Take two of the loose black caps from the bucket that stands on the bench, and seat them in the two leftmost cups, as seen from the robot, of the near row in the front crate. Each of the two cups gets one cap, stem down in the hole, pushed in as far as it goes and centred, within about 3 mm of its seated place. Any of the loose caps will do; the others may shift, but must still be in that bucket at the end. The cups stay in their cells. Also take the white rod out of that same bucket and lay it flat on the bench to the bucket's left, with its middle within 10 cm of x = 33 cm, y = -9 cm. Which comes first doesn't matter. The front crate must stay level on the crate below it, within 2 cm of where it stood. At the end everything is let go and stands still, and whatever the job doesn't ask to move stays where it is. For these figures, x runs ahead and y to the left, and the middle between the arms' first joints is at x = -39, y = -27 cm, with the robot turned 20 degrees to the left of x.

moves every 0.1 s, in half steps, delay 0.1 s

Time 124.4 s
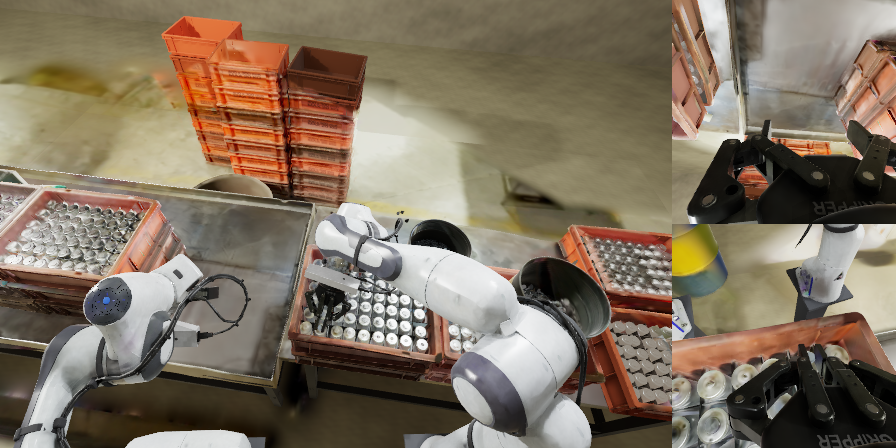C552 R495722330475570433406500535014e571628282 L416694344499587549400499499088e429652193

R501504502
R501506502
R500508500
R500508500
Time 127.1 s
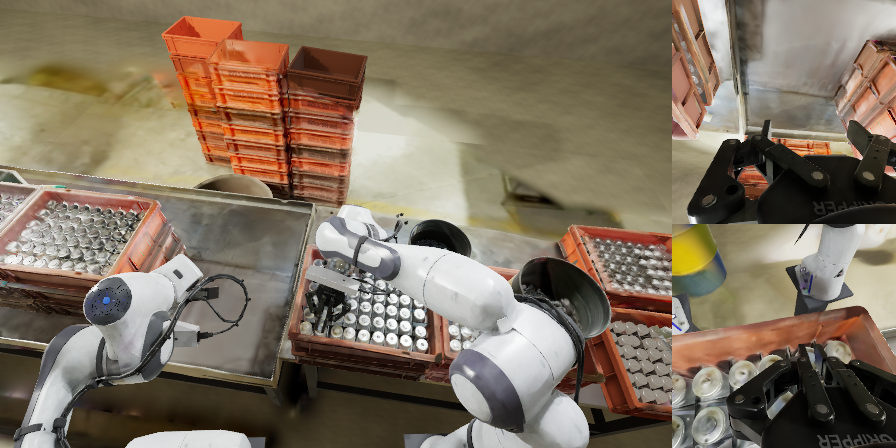C552 R495724330474570433407500536014e571628283 L416694344499587549400499499088e429652193

hold
hold
R503496498499500498526
R503494498499500498526
R517458516499500498526
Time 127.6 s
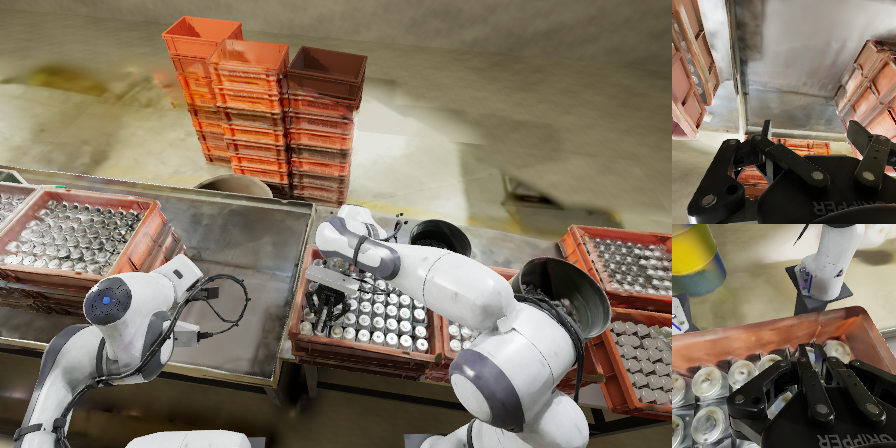C552 R495724330474570433407499535024e571628283 L416694344499587549400499499088e429652193

R529420532502498499517
R549420550505496497505
R568434562510494497500
R583456564511490496500
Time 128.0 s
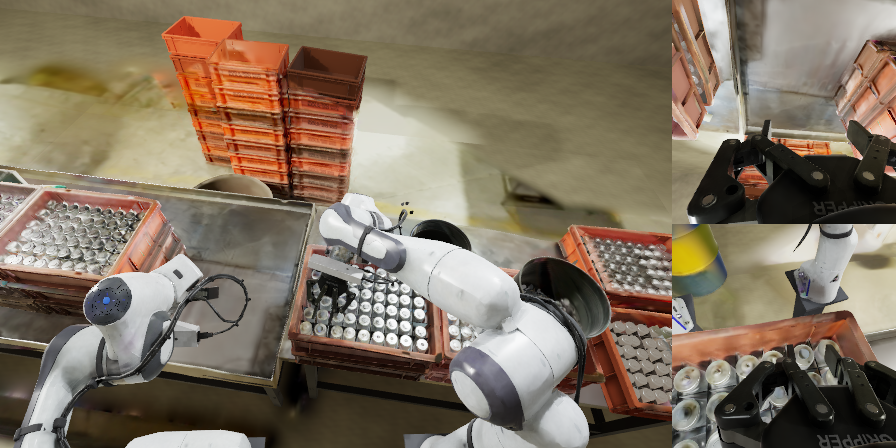C552 R498715337474570434406498534041e572628284 L416694344499587549400499499088e429652193

R568478543509492495500
R568486543510490497500
R570492546511486496500
R580492555512484497500
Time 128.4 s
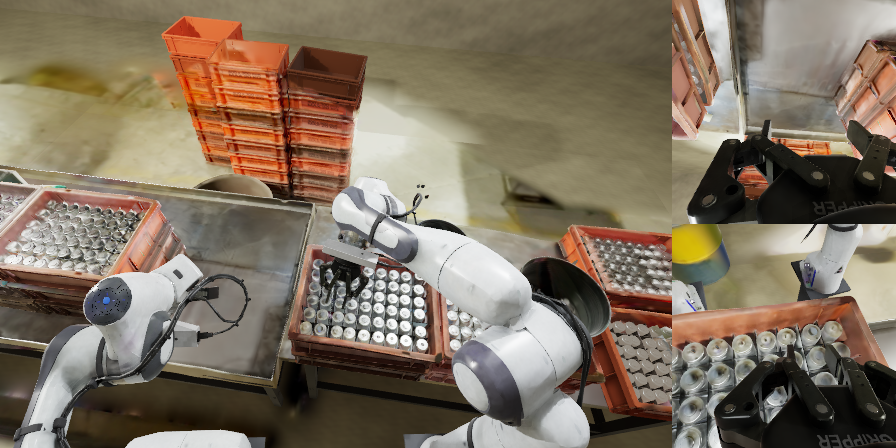C552 R507711344476574437405496531041e573628284 L416694344499587549400499499088e429652193

R564492543510488497500
R567494548511486498500
R572496553513484499500
R578498560516482500500
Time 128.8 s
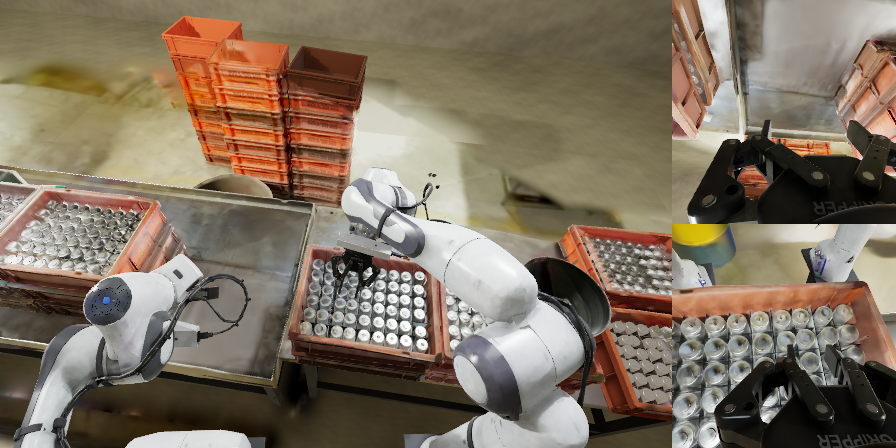C552 R516711352479578441403493525041e574629286 L416694344499587549400499499088e429652193

R563496546512486500500
R567496548512484500500
R572498553514482501500
R578500560517480501500
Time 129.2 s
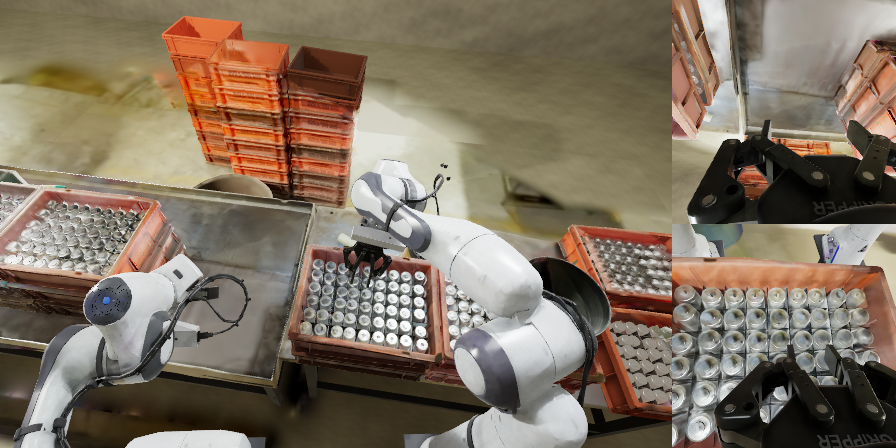C552 R525710360482582445402490518041e576629287 L416694344499587549400499499088e429652193

R564500548514484501500
R566500551514484501500
R569502556517482501500
R575502567520480502500
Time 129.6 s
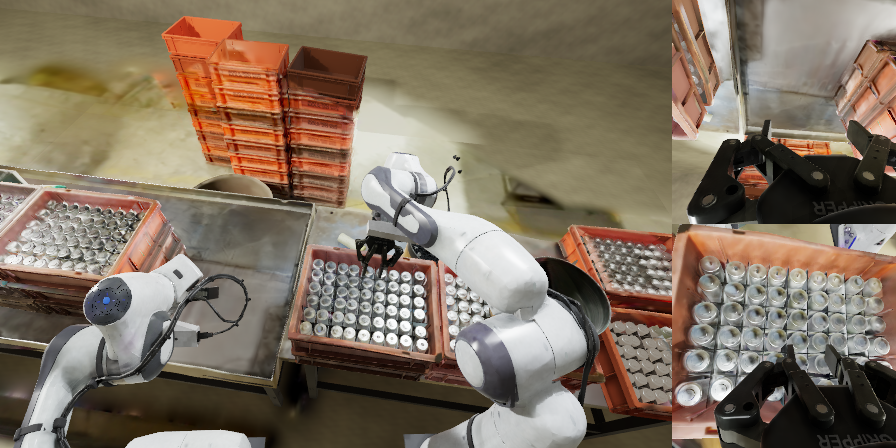C552 R534710367484585450401486509041e577630289 L416694344499587549400499499088e429652193

R561502554517486501500
R564502555517486501500
R568502559519484500500
R577502566522480501500
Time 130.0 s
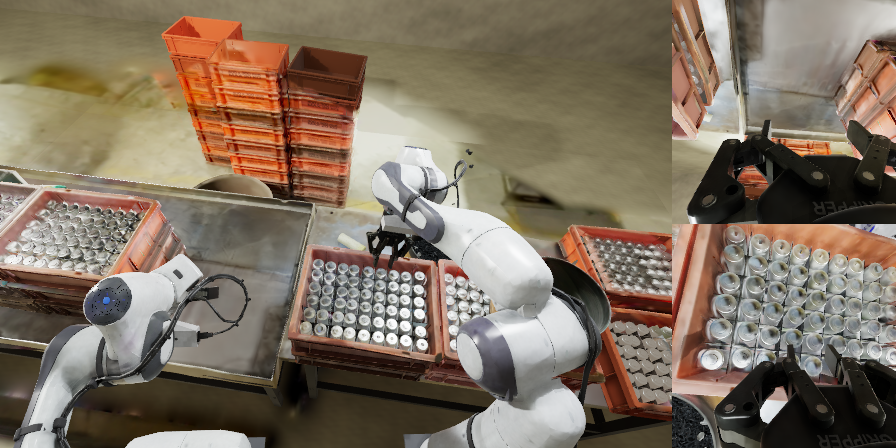C552 R543710375485589456401483501041e578630290 L416694344499587549400499499088e429652193

R563502553517484501500
R564502555517484501500
R568502559517484501500
R576502568522482501500
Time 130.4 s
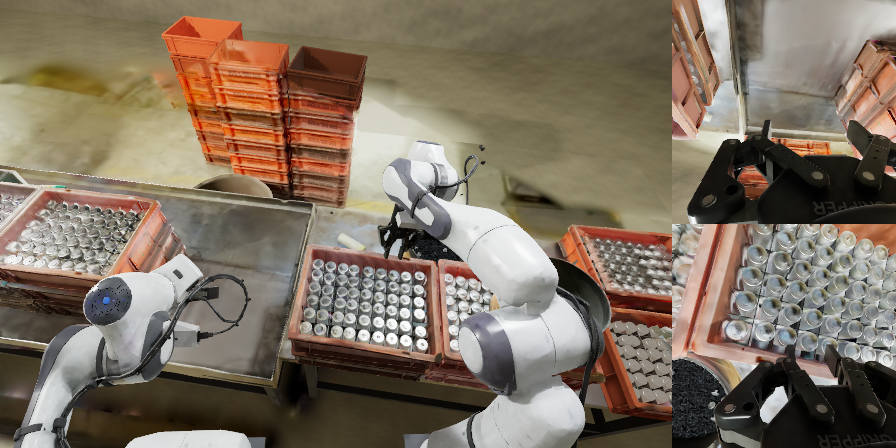C552 R551711383485592463402481491041e580631292 L416694344499587549400499499088e429652193

R563500553517486501500
R565500554517484501500
R570500558517482501500
R578500567522480501500
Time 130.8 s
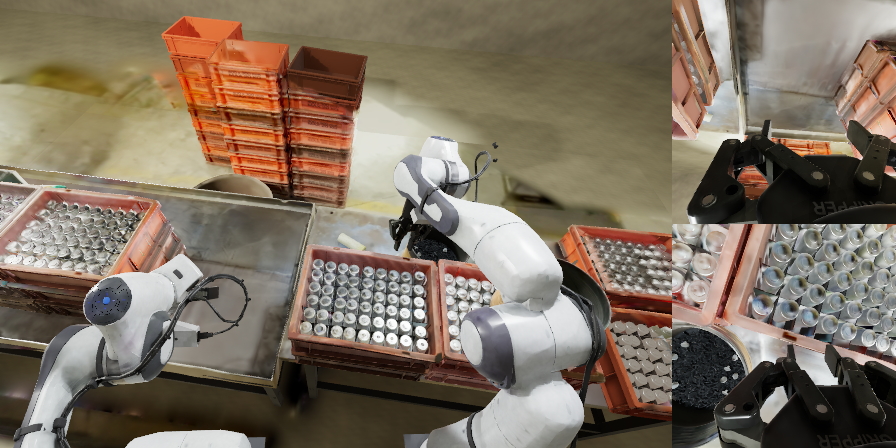C552 R560711390485594470404479482041e582631293 L416694344499587549400499499088e429652193

R563500553516486500500
R565504554516486500500
R567508557517484501500
R575510567520482502500
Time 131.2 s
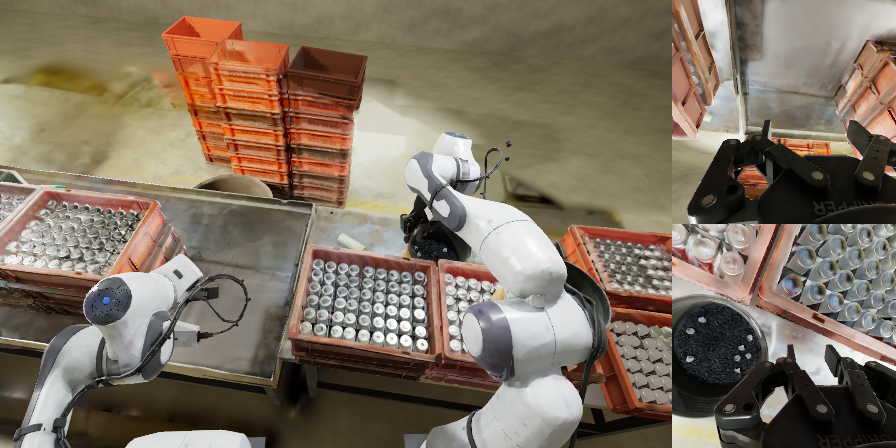C552 R568711398484596477406478474041e584633296 L416694344499587549400499499088e429652193

R564508552516486500500
R561524550514486501500
R558540549514486501500
R560554553514486501500
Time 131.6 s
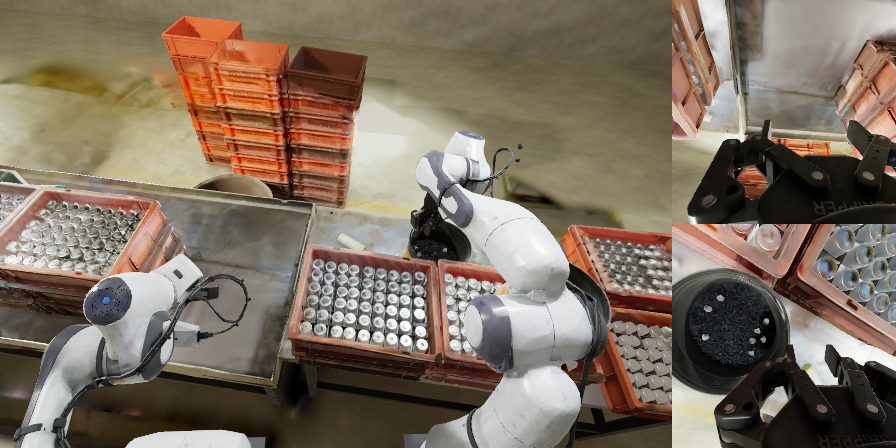C552 R577714406483597483409478466041e586634299 L416694344499587549400499499088e429652193

R549544538510490501500
R543554532507490500500
R539562530508492502500
R537572531508490502500
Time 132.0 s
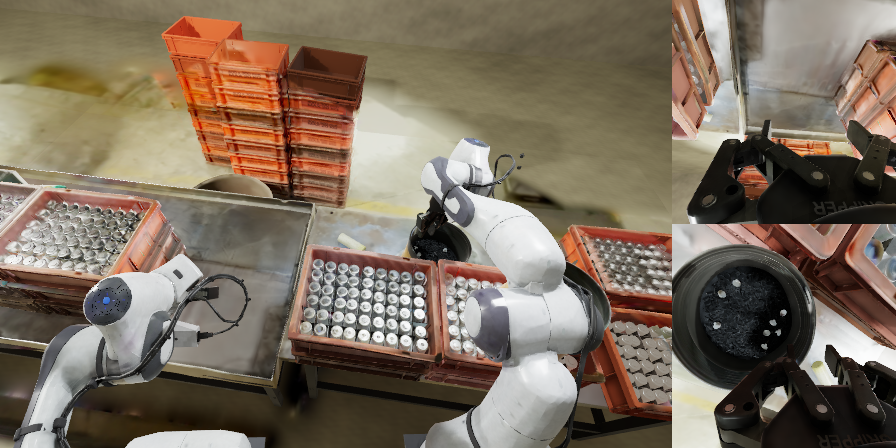C552 R583723412483598487411479460041e588637303 L416694344499587549400499499088e429652193

R530558522507494503500
R525566515505494501500
R521572511507496503500
R519576507507496503500
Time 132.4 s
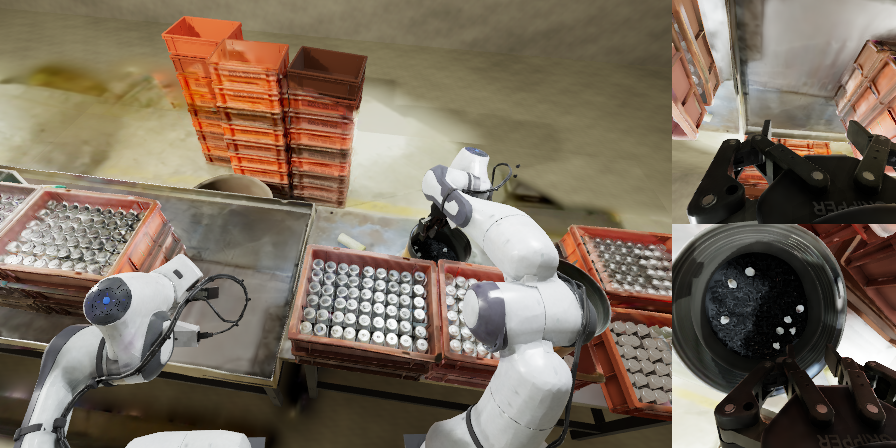C552 R586733416483598489412479457041e589640307 L416694344499587549400499499088e429652193

R515564502
R511558498
R505548497
R502540496
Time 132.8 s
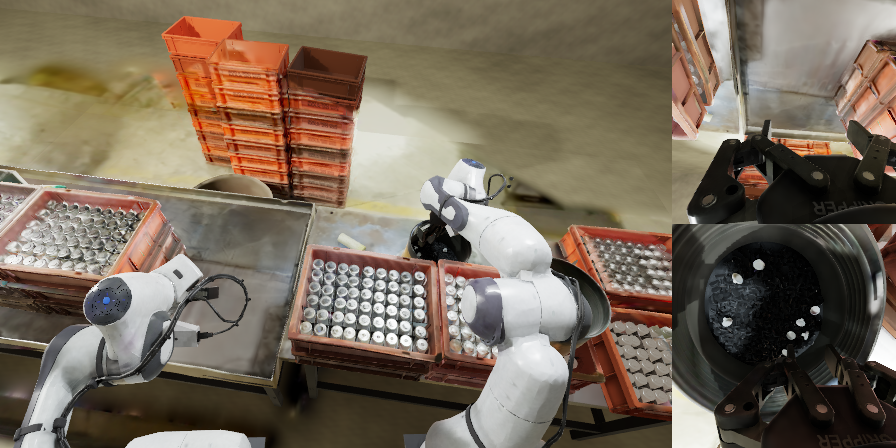C552 R588744417483598489413480456041e590642310 L416694344499587549400499499088e429652193

R501534495
R501528495
R500524496
R500520496
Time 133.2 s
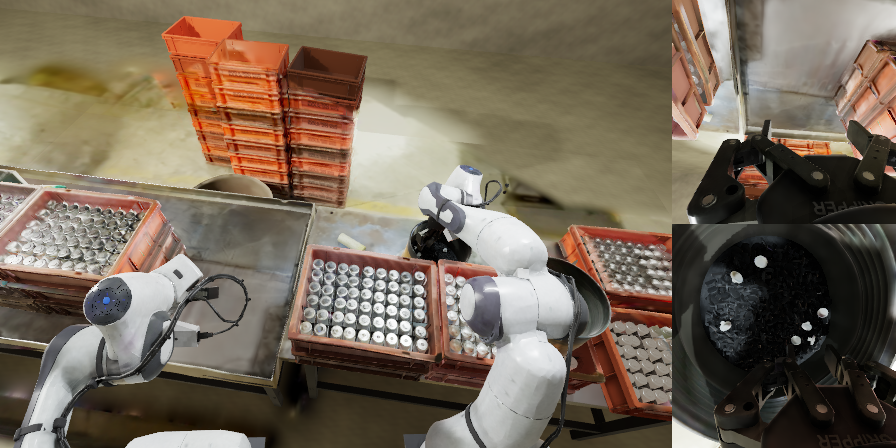C552 R588749417483598489413480456041e590644311 L416694344499587549400499499088e429652193

R500518496
R500518496
R500518496
R500512496
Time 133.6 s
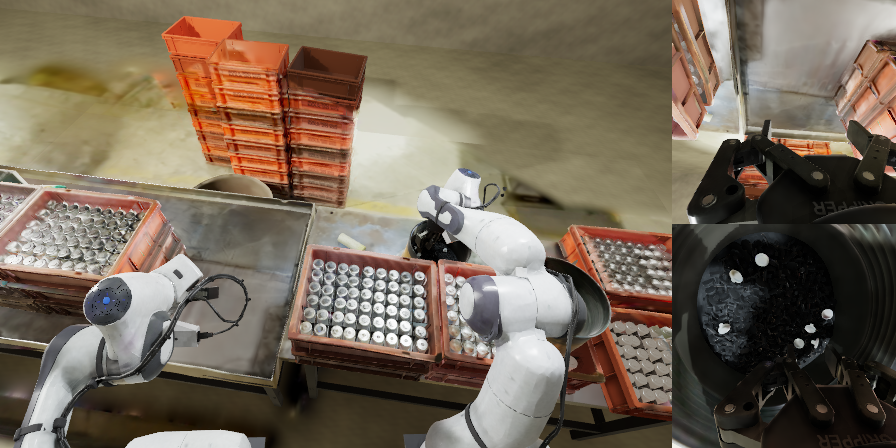C552 R588752417483598489413480456041e590644312 L416694344499587549400499499088e429652193

R500506496
R500502496
R500498496
R499498494
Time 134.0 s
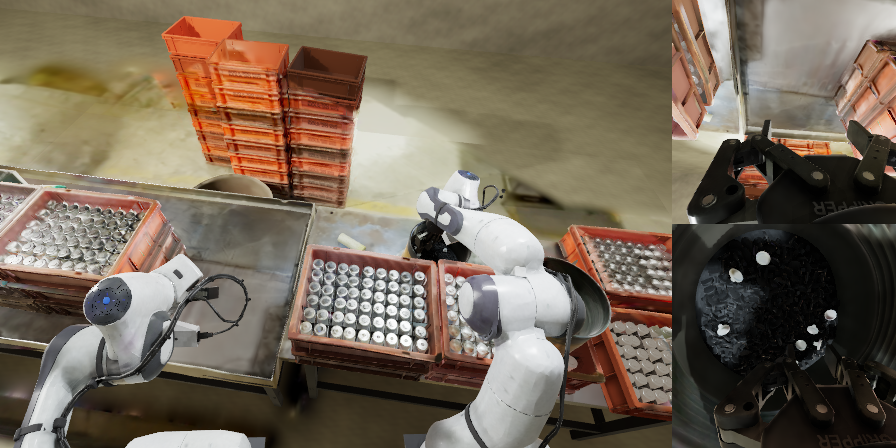C552 R589754417483598490413480455041e590645312 L416694344499587549400499499088e429652193

R498496492
R496494493
R496492493
R494490494
